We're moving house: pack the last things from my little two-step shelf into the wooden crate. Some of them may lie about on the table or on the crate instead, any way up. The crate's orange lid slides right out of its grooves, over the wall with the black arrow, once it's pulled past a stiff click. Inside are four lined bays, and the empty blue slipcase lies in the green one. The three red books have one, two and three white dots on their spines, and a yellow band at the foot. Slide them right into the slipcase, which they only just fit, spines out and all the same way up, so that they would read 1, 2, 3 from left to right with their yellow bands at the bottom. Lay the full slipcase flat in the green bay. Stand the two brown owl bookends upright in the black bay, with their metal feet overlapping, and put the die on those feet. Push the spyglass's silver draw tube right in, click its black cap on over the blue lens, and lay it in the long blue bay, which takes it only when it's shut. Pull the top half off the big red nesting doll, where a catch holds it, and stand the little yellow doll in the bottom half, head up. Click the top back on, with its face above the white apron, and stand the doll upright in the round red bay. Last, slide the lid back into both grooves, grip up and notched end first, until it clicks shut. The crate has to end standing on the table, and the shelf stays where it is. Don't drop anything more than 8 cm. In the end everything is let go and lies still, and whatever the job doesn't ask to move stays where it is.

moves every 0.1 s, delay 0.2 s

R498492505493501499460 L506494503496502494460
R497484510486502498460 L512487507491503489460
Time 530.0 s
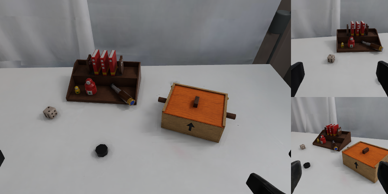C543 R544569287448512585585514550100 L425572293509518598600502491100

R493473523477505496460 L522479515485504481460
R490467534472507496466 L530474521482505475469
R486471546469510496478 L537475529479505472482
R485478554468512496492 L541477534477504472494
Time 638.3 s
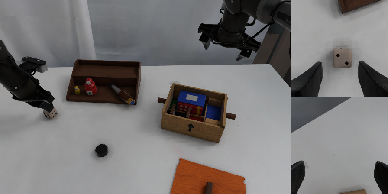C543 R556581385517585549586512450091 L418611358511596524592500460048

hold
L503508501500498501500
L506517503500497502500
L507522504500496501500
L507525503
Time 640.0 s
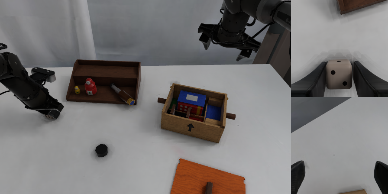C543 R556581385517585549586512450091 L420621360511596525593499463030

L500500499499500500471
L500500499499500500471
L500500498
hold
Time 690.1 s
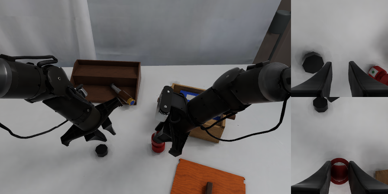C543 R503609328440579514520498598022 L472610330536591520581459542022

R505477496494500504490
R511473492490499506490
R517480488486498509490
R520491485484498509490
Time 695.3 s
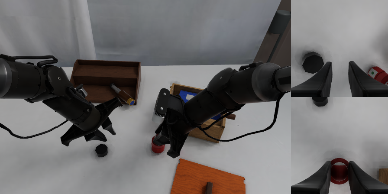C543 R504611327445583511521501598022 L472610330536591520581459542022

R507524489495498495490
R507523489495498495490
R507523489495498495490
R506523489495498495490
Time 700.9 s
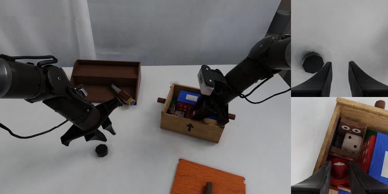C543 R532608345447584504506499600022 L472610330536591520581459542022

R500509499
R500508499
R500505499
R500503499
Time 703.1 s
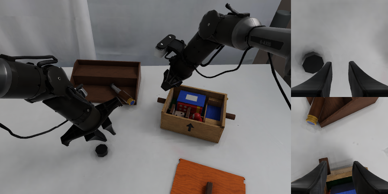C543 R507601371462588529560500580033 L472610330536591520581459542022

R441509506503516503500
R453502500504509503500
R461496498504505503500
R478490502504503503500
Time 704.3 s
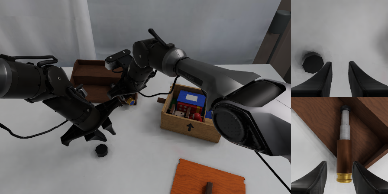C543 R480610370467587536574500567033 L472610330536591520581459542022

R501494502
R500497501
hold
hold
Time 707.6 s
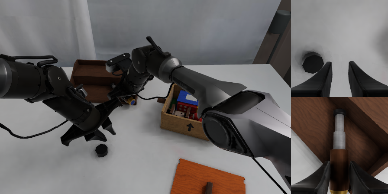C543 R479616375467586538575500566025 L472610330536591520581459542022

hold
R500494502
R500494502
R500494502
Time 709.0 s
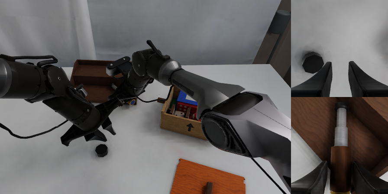C543 R479619375467587536575501567031 L472610330536591520581459542022

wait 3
R500498500
R500496500
R500496500
R500497500
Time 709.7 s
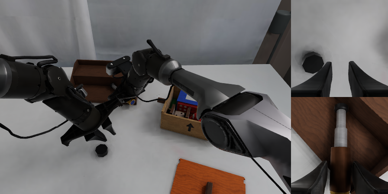C543 R479618375467587537575501567031 L472610330536591520581459542022

hold
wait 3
R500498500
hold
hold
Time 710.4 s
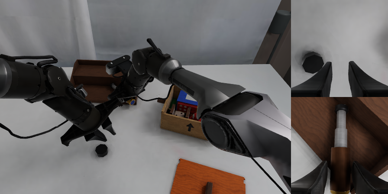C543 R479617375467587537575501567031 L472610330536591520581459542022

R500500499500500500469
R500501499500500500469
R500501499500500500477
R500501500500500500477
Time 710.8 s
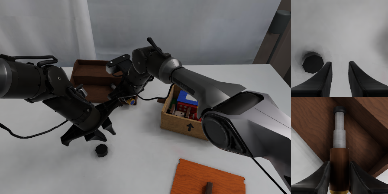C543 R479617375466587537575501567024 L472610330536591520581459542022

R500501500500500500477
hold
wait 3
R500492499 L489488497502501496477
R499483498502501501490 L478475494504502493477
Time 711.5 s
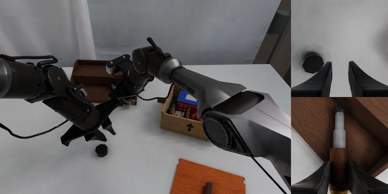C543 R479617375467587537575501567024 L472610330536591520581459542022

R499474499506501504490 L465460492506503488490
R497465501510500507490 L459452491507504485500
R494463506517500507490 L459449502509506481500
R492465507521500506490 L463448513511508479500
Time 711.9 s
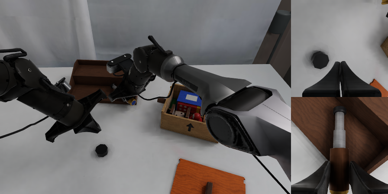C543 R480613373466586538575500566024 L462598329545585526576448538000

R492472508524499504490 L471456530512508479500
R491478508525497503490 L479461543513508480500
R490482512527493503490 L488475545511507483500
R490483515529491503490 L495485541508506485500
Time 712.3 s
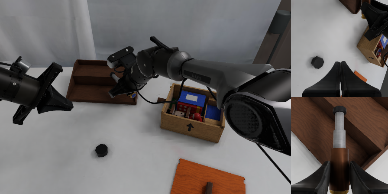C543 R480607375463576553575491565024 L450585336562571533565430528000

R488482516530485506490 L507498528505504490500
R486480515530479509490 L515507518502503494500
R484477507527473510490 L514507508500502497500
R484478498523470511490 L510504505
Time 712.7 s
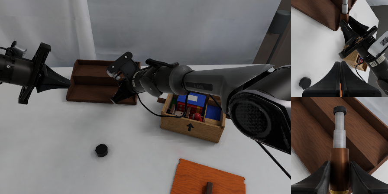C543 R478606379455558568568473568024 L448581349572558537556419519000

R484484484517466509490 L505501503
R483489473512464508490 L503500503
R482490465509463506490 L503501503
R482490460508462504490 L503501503
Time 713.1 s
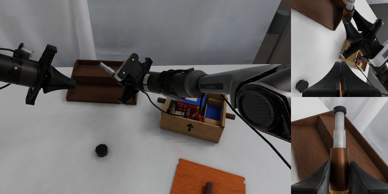C543 R474599378425534557544461581024 L450582350573558536555419518000

R484489461508465503490 L503501502
R486489462507468502490 L502501501
R492493468505474501490
R496497472503478500490
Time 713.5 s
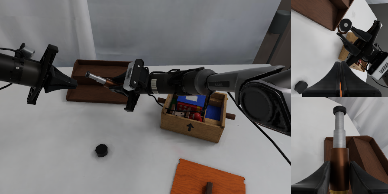C543 R470598367409528530515456589024 L451582350574557535555418518000

R498498484501487500490
R499498493500493500490
R499497499
R499496502
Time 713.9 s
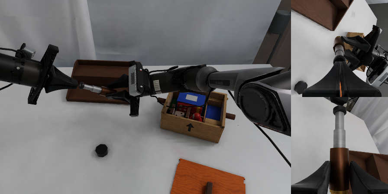C543 R468598358405528509495454589024 L451582350574557535555418518000

R499496502
R499496502
R499497502
R499497501
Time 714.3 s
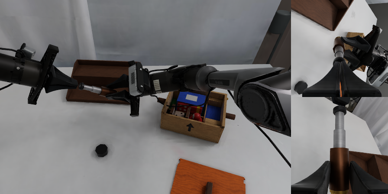C543 R468597358404528508494454589024 L451582350574557535555418518000

hold
hold
hold
L506503503
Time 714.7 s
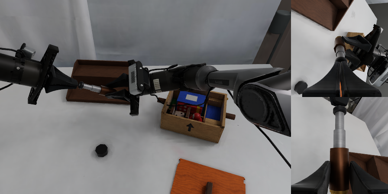C543 R468597358404528508494454589024 L451582350574557535555418518000

L513507506
L517511509
L518514509
L518514509
R498499499 L519515509
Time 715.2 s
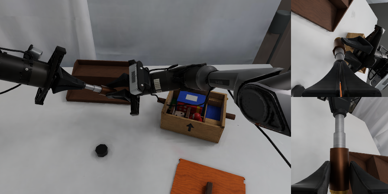C543 R469597359404528509495454589024 L455585353574557536555418518000

R497498498 L519516508
R497498498 L518515507
R494495494501498501490 L513512503
R491491491501497502490 L508509499499501500500
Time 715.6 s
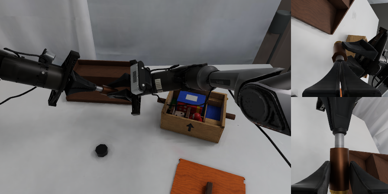C543 R469597359404528509495454589024 L461590356574557536555418518000

R491489490501496502490 L505507497
R491487489501496503490 L504506496498501500500
R492488490501496503490 L504505495
R492488490501496502490 L504505495
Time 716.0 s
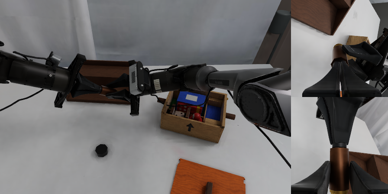C543 R468597359404528508494454589024 L463592356574557536555418518000

R497495496501499501490 L494495490
R502501501500501499490 L483486485
L481484487498500499500
R503501502 L481484491500500499500
R503501502 L488490494
R503501502 L494495494
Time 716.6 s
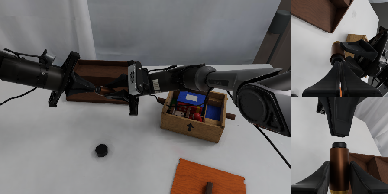C543 R467597358404527508494455589024 L459588354574557536554418518000

R504501502 L497497494
R504501502 L498498494
R503501502 L499498494
R502501501 L499498494
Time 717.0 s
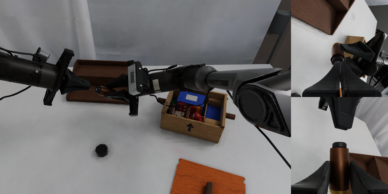C543 R467597358404527508494454589024 L457587355574556537553418519000

R502502501 L499498495
R502502501 L499499496
R502502502 L499500498
R501502502
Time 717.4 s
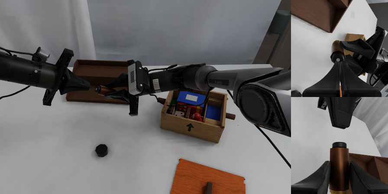C543 R467597358404527508494454589024 L458586353575556535554418518000

R501501501
hold
hold
hold
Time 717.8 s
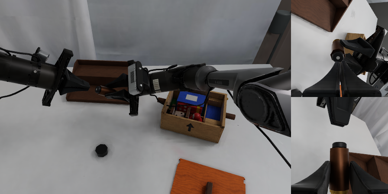C543 R468597358404528508494455589024 L457586353575557535554418518000

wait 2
R500496510496507502490 L502505495494495502540
R499491521491515505490 L503510489488490503540
R501488532485524507490 L503517484481484504540
R503486538481529509490 L505521481477481506521
R507487538479530510490 L505523480475478507508
R507488535478529511490 L505524480475477508500
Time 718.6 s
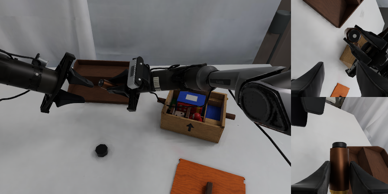C543 R470595367407526526516465592024 L458590348568565533553425540050

R507489530477528512490 L504524480475477508500
R507489526477528513490 L504523480475477507500
R506489520476527514490 L504523480475477507500
R505489515476527514490 L505523479475477507500
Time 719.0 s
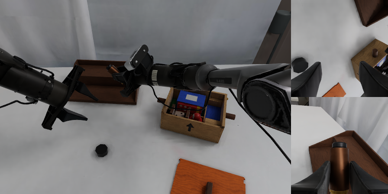C543 R473593378416526548546487588024 L460597340556578527546444568051

R504490509475526514490 L505523479475477507500
R504492505475525514490 L505524479475477507500
R505494501475524515490 L505524480476480507500
R506497498475524515490 L506522481478482506500
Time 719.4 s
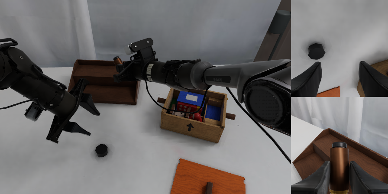C543 R477591383431532566572515568024 L461603333544588515529470591051

R508499496475523516490 L506517484482486505500
R509501495475522516490 L505514487485488504500
R510502493474522517490 L504510493490493503500
R510503491474522517490 L503507498495497502500
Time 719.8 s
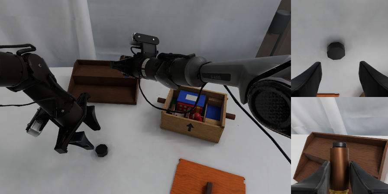C543 R480591383447542573583541537024 L462609326537593502511494599051

R508503488474521517490 L502504500
R506503486475520517490 L502503501
R503503483474519517490 L503503501
R501503480474518517490 L503503501
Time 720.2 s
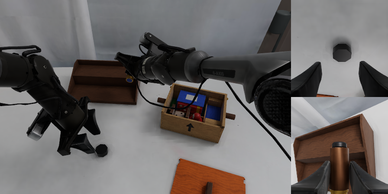C543 R487595379460559570578562493024 L462611324535594498506500600051

R500504476473517517490 L502503501
R499506473472516517490 L501502501
R497507469470515516490
R496509466469514515490
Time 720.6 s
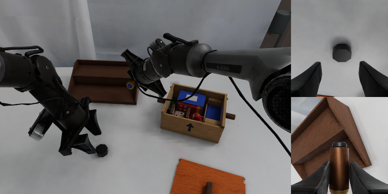C543 R489599371463573557562565457024 L463611325535594497507500600051

R495510463469514515490
R495510462469514515490
R493511461469514516490
R493514459468514515490
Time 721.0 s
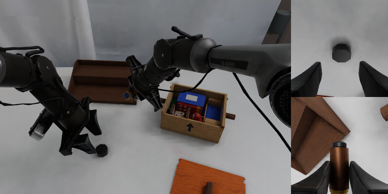C543 R488602360460583539545555430024 L463611325535594497507500600051

R493516459468515515490
R493517459468516515490
R493514463470515514490
R493511466471515513490
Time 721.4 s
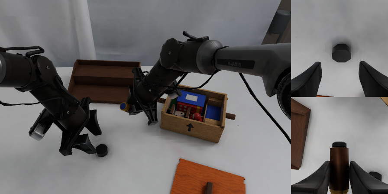C543 R486606347450585517524532409024 L463611325535594497507500600051

R493506472476512510490
R494503477479510509490
R496502484486506505490
R498501491492503503490
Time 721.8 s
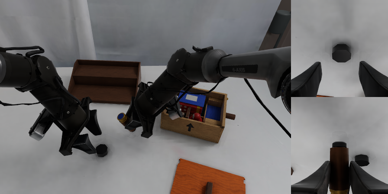C543 R484609336440580501504505400024 L463611325535594497507500600051

R499501495496501501490
R499501496
R499501496
R499501496
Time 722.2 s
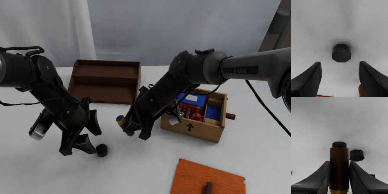C543 R484609335439579499502500400024 L463611325535594497507500600051

R499501496
R499501497
hold
hold
hold
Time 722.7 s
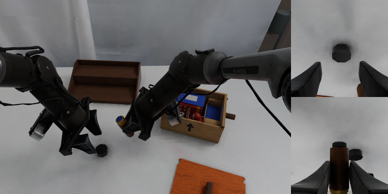C543 R483609334439579498502499400024 L463611325535594497507500600051

L503508502501500499500
L506516503502499499500
L507521503
L508523501
L507522498
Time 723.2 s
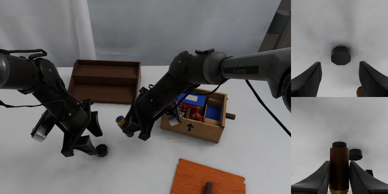C543 R483609334439579498501498400024 L464614325535594498507500600051

L506520498
L504513498
L502507498
L501503498
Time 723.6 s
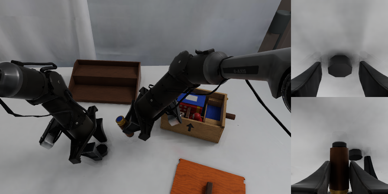C543 R483609334439579498501498400024 L466621325535594498507499600051

L501502498
L500501497499500499500
L500500497498501500500
L500500498499501500460
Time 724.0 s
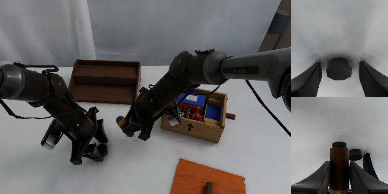C543 R483609334439579498501498400024 L466622325535594499507499600051

L500500499499500500460
L500499499499500500462
L500499499499500500469
L500499499499501500469
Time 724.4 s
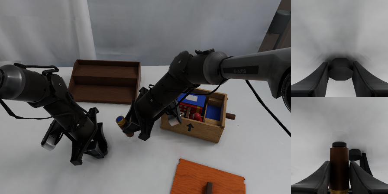C543 R483609334439579498501498400024 L466622325535594499507499600031

L500499499499500500469
hold
hold
hold
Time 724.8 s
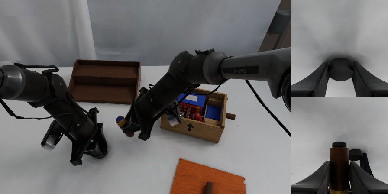C543 R483609334439579498501498400024 L466622325535594498507500600031

hold
L500488499
L501476498500500499490
L500461494499497492490
L500450492499495486490
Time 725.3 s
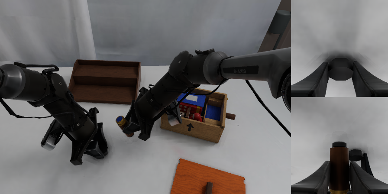C543 R483609334439579498501498400024 L466621324535594497507501600031

L504441495499493478490
L509436498499492473490
L519445512500494476490
L525455524501496481490
